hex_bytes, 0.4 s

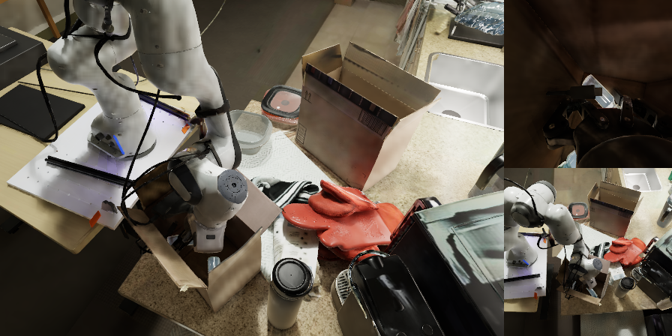R -189 821 424, -45 88 12, 53 16 83, 68. Camera 845, 0 77 64, 100 0 0

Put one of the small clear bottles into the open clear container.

7FF80280680D7F9800AD1
